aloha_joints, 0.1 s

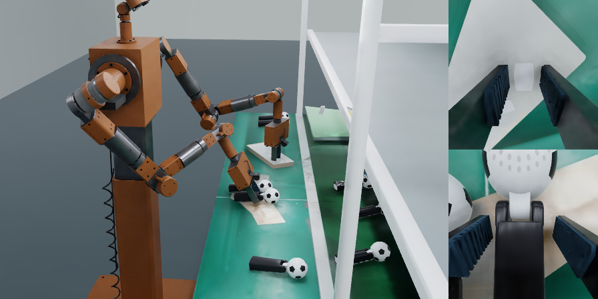R joints 124 -112 -126 -73 -17 90 43, 452 36 31, 50 -3 -86, -6 -100 -1, 60. L joints -118 -75 108 -87 -24 109 7, 519 447 36, 0 -1 -100, -42 -91 1, 30. Camera 522 -1775 875, -10 93 -34, 99 11 0
[-2.058, -1.303, 1.892, -1.525, -0.411, 1.908, 0.121, 0.34, 2.155, -1.961, -2.204, -1.274, -0.296, 1.576, 0.745, 0.68]

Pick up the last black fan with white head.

[-2.058, -1.303, 1.892, -1.525, -0.411, 1.908, 0.121, 0.34, 2.159, -1.963, -2.199, -1.273, -0.291, 1.579, 0.741, 0.68]
